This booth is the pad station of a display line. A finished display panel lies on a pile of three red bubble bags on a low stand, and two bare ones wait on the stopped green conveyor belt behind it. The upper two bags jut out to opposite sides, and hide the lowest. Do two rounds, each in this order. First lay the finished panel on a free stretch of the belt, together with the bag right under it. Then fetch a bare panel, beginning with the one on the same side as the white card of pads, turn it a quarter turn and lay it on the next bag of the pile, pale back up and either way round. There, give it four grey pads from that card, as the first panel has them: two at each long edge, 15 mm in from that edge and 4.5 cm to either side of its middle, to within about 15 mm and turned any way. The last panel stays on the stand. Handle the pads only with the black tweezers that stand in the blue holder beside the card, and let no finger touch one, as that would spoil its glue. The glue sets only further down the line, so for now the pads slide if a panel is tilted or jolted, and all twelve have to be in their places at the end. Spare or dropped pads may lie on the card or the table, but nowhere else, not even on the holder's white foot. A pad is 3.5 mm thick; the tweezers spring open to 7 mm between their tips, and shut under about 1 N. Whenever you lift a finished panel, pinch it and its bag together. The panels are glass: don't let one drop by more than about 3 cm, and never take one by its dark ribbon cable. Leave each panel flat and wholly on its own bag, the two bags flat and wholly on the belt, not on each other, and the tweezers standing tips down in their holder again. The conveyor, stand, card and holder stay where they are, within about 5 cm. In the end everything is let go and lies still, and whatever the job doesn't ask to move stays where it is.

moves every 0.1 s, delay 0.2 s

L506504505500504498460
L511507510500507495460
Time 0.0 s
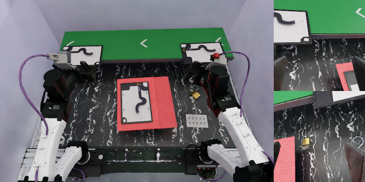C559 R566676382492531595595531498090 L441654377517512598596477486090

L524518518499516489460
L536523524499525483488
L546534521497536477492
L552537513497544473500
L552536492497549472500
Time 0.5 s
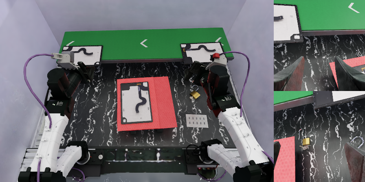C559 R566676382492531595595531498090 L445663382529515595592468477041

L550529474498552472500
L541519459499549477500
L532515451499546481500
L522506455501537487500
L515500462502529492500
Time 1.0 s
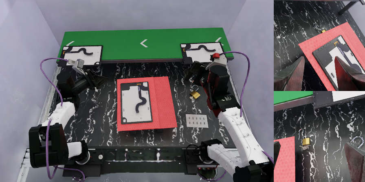C559 R566676382492531595595531498090 L458687382573512568557434450040

L509495474504519496500
L506493482504512498500
L503495489503508499500
L502498492501505499500
L501499495500504499500
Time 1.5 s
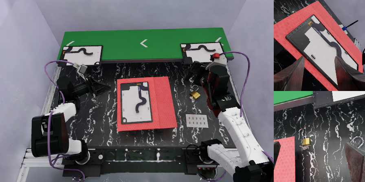C559 R566676382492531595595531498090 L463688373588503547536430438040

L501500496499503499500
L500501497
L500501498
hold
hold
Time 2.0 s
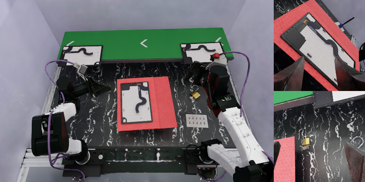C559 R566676382492531595595531498090 L463687371590502544533430436040

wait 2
L500504501497500499500
L501506501494500498500
L501514502487500494500
L502519502481500491500
L503525501473500487500
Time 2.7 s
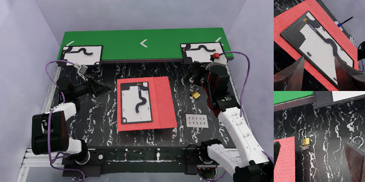C559 R566676382492531595595531498090 L463689371590503543532428439040

L503526500469500485500
L504524497468500484500
L504522496467500483500
L507518493470502485500
L509514492473503486500
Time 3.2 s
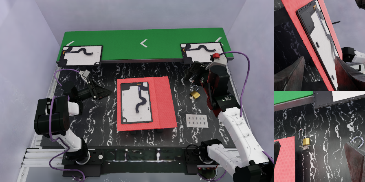C559 R566676382492531595595531498090 L463702371590505543518406472040

L516506489481506490500
L523502485486509492500
L529497482493512495500
L531495481498513497500
L529496482500512499500
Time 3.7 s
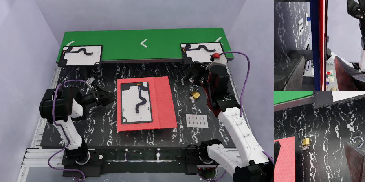C559 R566676382492531595595531498090 L467709368593505538504400503040

L527496482501512500500
L521498486501509500500
L516498489501507500500
L510498493501504500500
L506497496502503500500
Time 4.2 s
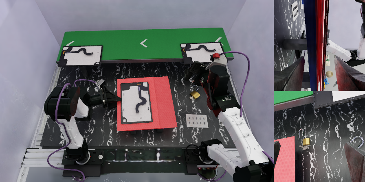C559 R566676382492531595595531498090 L477709362597504524502400505040

L504497498
L503497498
L503497498
L503497498
L503497499
L503497499
L501497500
L500497501
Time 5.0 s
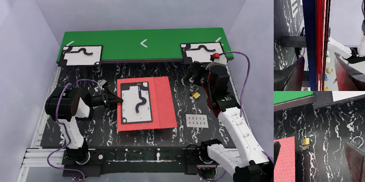C559 R566676382492531595595531498090 L479709361598504521503400505040

L500498502
L500498502
L500498502
L500498502
L500498502
L500498502
L500498502
L500499502
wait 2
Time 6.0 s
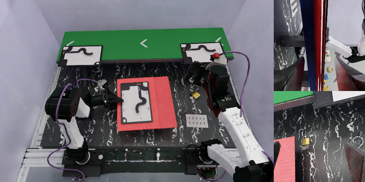C559 R566676382492531595595531498090 L479709361598503521503400504040

hold
hold
L500500500
L500499500
L500498500
L500498500
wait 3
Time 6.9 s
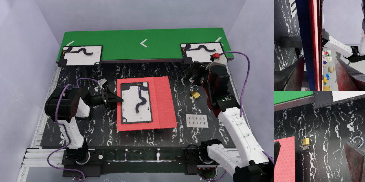C559 R566676382492531595595531498090 L479708361598503521502400502040

hold
L500501500498499500494
L500501500498499500494
L500501500499499500489
L500501500499499500489
L500501500499499500489
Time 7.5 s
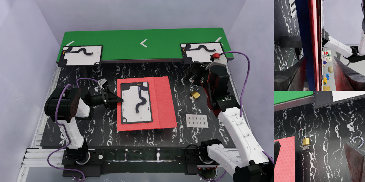C559 R566676382492531595595531498090 L479708361598503521503400503034

L500501500499500500489
L500501500499500500489
L500501500499500500489
L500501500499500500491
L500501500499500500493
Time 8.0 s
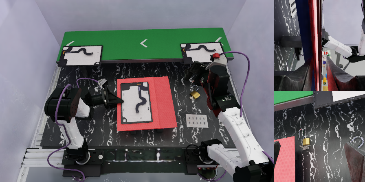C559 R566676382492531595595531498090 L479708361598503521503400503014

L500501500499500500495
L500501500499500500495
L500501500499500500495
R500500500500500500468 L500498501499500500494
R500500500500500500468 L500496502
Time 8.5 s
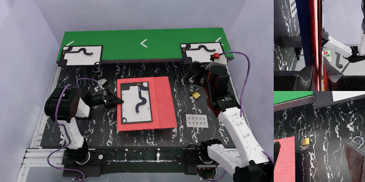C559 R566676382492531595595531498090 L479708361598503521503400503007

R500500500500500500476 L500490504
L500485507
L500476510
L500469513
L500461513
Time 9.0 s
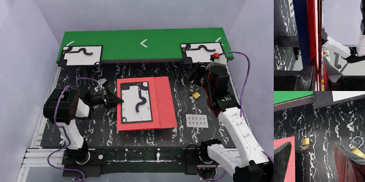C559 R566676382492531595595531498059 L479706361598504521503400505006

L500457511
L502453514501497500495
L503452517500495500495
L507451525499490500495
L510451531499487500495
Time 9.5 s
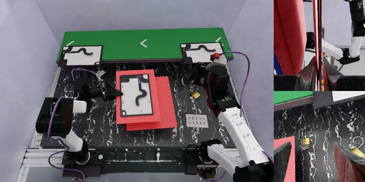C559 R566676382492531595595531497059 L479692365598503522503400503006

L513453541498482500495
L513454550498477500495
L513459561498471500495
L512462568499467500495
R501500501 L510469576501463500495
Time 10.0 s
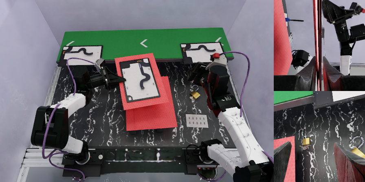C559 R566676382492531595595531497059 L484677376593505537504400504006

R501500502501501501500 L508474583502460499495
R503500505501502502500 L505483588502458499495
R505500508502503503500 L502487588502455498495
R509500512503505505500 L498483583504454497495
R511498515505506506500 L495476577507454496495
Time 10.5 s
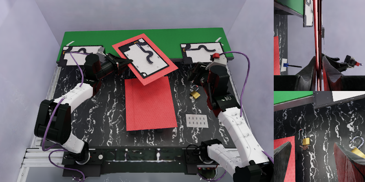C559 R566676382492531595595531498059 L490671397575510566506401508006

R512497518506507508500 L492470567510454495495
R513495520508507509500 L490467559512455494495
R515494522509508510500 L488467547512457494495
R517493522510508510500 L487468539512459493495
R519491522511508511500 L486469530512463493495
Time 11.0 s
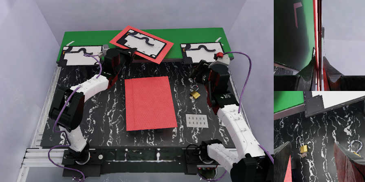C559 R571678387498529596592537491059 L493676422530516594509401514006

R520490522512508511500 L486470523512465492495
R521490521513508512500 L487474516511470492495
R521490520513508512500 L488476512510474491495
R521489518514508511500 L490480508509480491495
R522488516514508510500 L491483507509485491495
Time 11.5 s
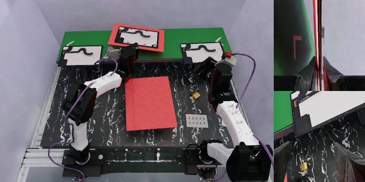C559 R579679395507521597586547483059 L493677430494512599509401513006

R521488514514507510500 L493486506508489491495
R521488512513507509500 L495488506507493491495
R519488510512506508500 L498489506507495491495
R517489508512505507500 L500491505506497491495
R514489506510504506500 L501494505505498491495
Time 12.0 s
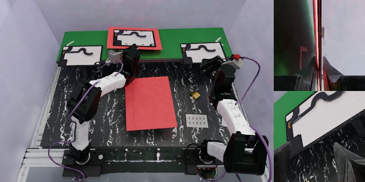C559 R588678400516512598579558480059 L490680431480512597507401514006

R513491505509503505500 L501498505505498492495
R509491504508502504500 L501501505504498492495
R506492503507501503500 L501504504503498493495
R503495502505501503500 L500505504503498493495
R501495501504500502500 L500507503502498494495
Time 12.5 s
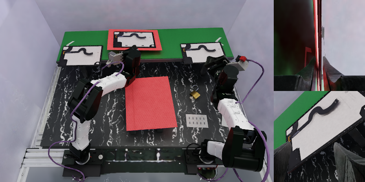C559 R593677402521506598575564480059 L491683431479514597505401515006

R501496501503500501500 L500509503502498495495
R501497500 L499511503501498495495
R501498500 L499512502501498496495
R501498500 L499513502500498497495
L499513502
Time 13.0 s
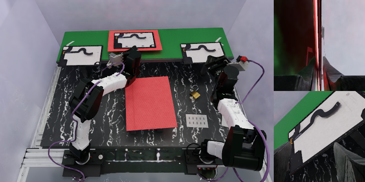C559 R594676402521503598574565482059 L491685431479515597501401515006

L498513502
L498512501
L498512501
L498511501
L498511501
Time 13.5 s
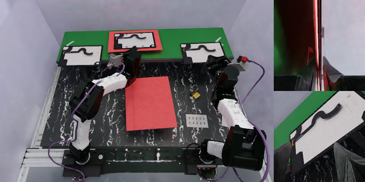C559 R594675402521502598574566483059 L491685431479515597499401515006

L499511501
L499510501
L498509501
L498507501
L498505500
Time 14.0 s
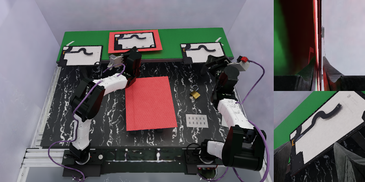C559 R594675402521502598574566483059 L491687432479515597497401514006

L498505500
L498505500
L498505500
L498505500
L498504500
L498504500
L498504500
L498504500
L498504500
L498504500
L498504500
L499504500
L499504500
L500504500
L499504500
L499504500
L499503500496500501517
L499502500493500501517
L500502499491500500515
L504502498490502499500
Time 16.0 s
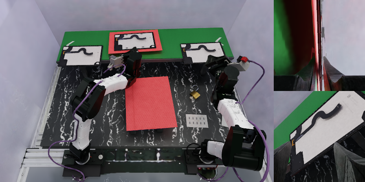C559 R594675402521502598573566483059 L491688432478515596498401515013

L504504495489503497500
L504506492487503496500
L504507488486503496500
L505508485484504496500
L506507481484504496500
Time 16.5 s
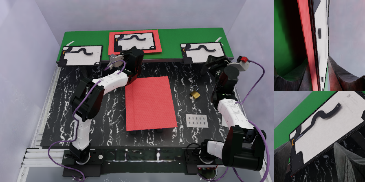C559 R594675402521502598573566483059 L490689431475524594500403525021

L505506479483504496500
L506506476483505496500
L507506473483505496500
L508506471484505495500
L510505470484505495500
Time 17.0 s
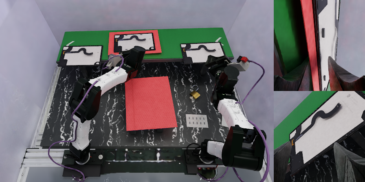C559 R594675402521502598573566483059 L488689428473537589499407538021

L512503469486505495500
L513501468487506495500
R500502501501500504500 L510495469491507497500
R500505503502500507500 L506488472494509499500
R499511505504500515500 L496473468499512504500
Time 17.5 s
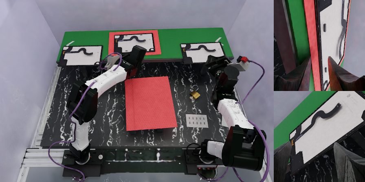C559 R594675402521502598573566483059 L487689422471546584500412548021

R498513507507500522500 L487458465504514508500
R497513507510500530500 L477441457509516513500
R496509507514500536500 L473417458517517513500
R497505505516500540500 L462412464523516513500
R497502504518500543500 L452417470525514514500
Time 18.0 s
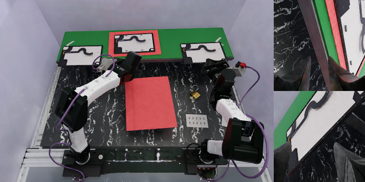C559 R593685404521508597558579481059 L479689408471549582524421556022

R498497503519500540500 L439438487524512513500
R498493503519500538500 L431454501522510513500
R498487507517500529500 L431467515521512509500
R499483510515500522500 L436473523521516506500
R499481514513500514500 L442471521523519506500
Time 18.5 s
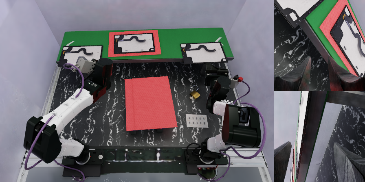C559 R593695405521508597516598488059 L451677396468533589550426545022

R498482517511500508500 L445467516526521507500
R498481520509500504500 L457459506528522509500
R498477522510500501500 L467450501530523511500
R498475519510500500500 L486442500529522510500
R497477515509500499500 L500439501528520509500
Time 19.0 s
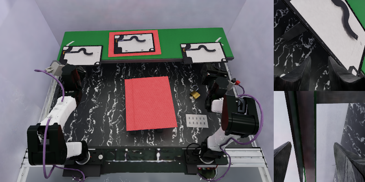C559 R593698408521508597500600492059 L416689398467530590560433544022

R496479511508500499500 L514440504526518506500
R496478509508500499500 L519443505524515504500
R496477508508500499500 L519446505522513502500
R497478507507500499500 L516448504520510501500
R497478507507500499500 L515450503520509500500
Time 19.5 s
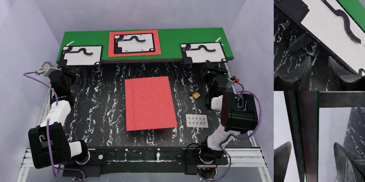C559 R594697411521506598499600494059 L410687398476520595569435532022

R497478507507500499500 L514451503519508500500
R497480506507500499500 L512453502518507500500
R498487503505500500500 L510461502516506500500
R499494501 L507471503512504499500
L504482504508502499500
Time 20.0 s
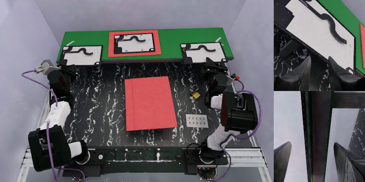C559 R593693413520501598500600499059 L413680398481512597571433522022

L501490503505501499500
L499494502
L499498501
L498502501
L498504501
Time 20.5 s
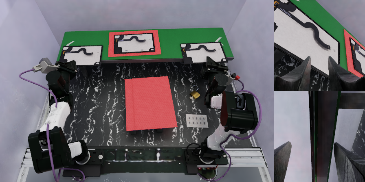C559 R593691413521499598500600501059 L414673398484502599571431513022

L499504501
L499504501
L499504501
L499503500
L499502500
hold
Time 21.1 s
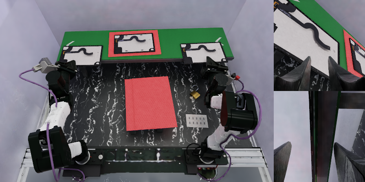C559 R593691413521499598500600501059 L414673399484502599571431513022

hold
R500501500499500500460
R500501500499500500460
R500501500499500500460
R500501499499500500479
R500502499499500500484
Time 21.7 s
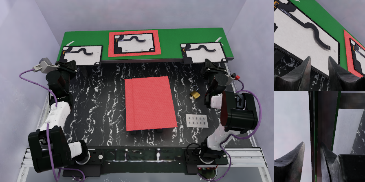C559 R593691413521499598500600501018 L414674399484502599571431513022

hold
R500498500
R500495500
R501487501
R500479502
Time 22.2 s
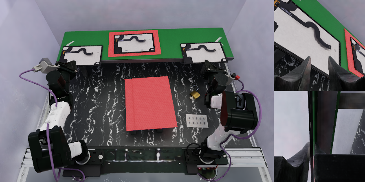C559 R593692413521499598500600501004 L414674399484503599571431514022

R498470501500499500497
R496462500501498500497
R486457497503493500497
R476452496505487500497
R461453493508479500497
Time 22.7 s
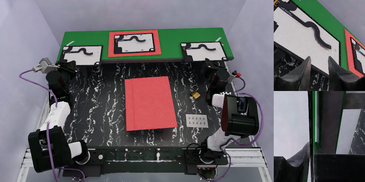C559 R593689414521505598499600495004 L414674399484503599571431514022

R449456491509473500497
R437463485509466500497
R429468480509461501497
R424468470510456501497
R422468462511453502497
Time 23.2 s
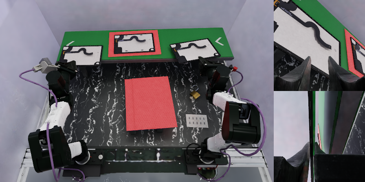C559 R579684412497508600499600492004 L414674399484503599571431514022

R422468450511450502497
R424470442511448502497
R432471433511448502497
R439474427510448502497
R450477425510451501497
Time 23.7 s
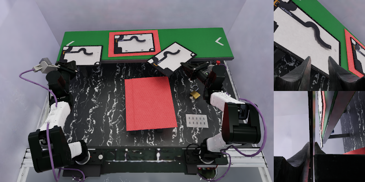C559 R552683400446507584498600491004 L414674399484503599571431514022

R458480424510453501497
R469486429509458500497
R477493435508463500497
R486501446507470499497
R491508455507475498497
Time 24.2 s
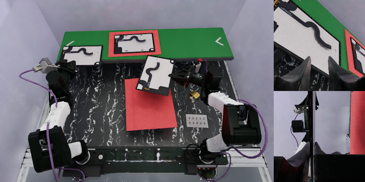C559 R535679378411502545499600493004 L414674399484503599571431514022

R495516467507483497497
R497523477506489496497
R498531485504493495497
R499536490502496494497
R500540492501497494497
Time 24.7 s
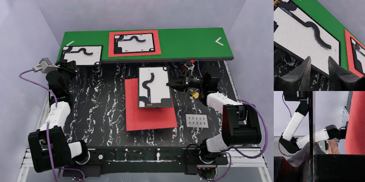C559 R531680367403501525501600499004 L414674399484503599571431514022

R500542491501497494497
R500540490501498494497
R500538489501498494497
R500532489501498495497
R500529489501497495497
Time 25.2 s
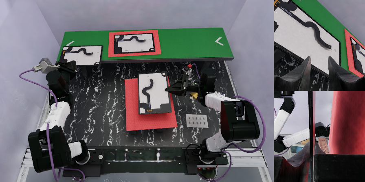C559 R531692366403508522509600502004 L414674399484503599571431514022

R500524490500497497497
R501520489500497497497
R501514490
R500510490
R500507490
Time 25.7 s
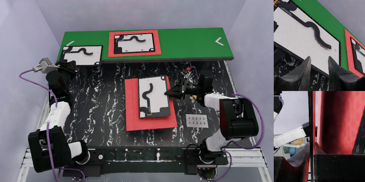C559 R531699365403513522514599503004 L414674399484503599571431514022

R500506491
R500505491
R500504491
R500503492
R500501494
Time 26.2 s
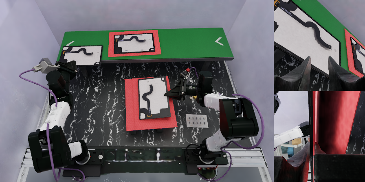C559 R531701365404514522516599503004 L414674399484503599571431514022

R500500494
R500500495
R500499496
R500499498
hold
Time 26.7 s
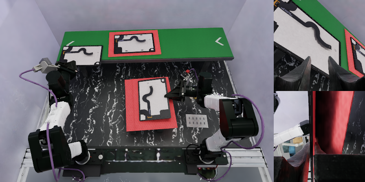C559 R531702363403514521515599502004 L414674399484503599571431514022

hold
hold
hold
R500499501500501498519
R499499501500501495519
R499499502500501491517
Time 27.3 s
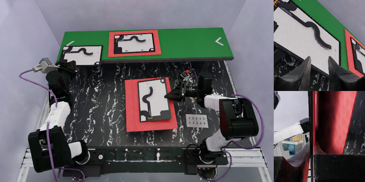C559 R531702362403514520515599503005 L414674399484503599571431514022

R498497504502501488500
R499496507503502487500
R501499506503503486500
R504503506501504488500
R507503506501504490500
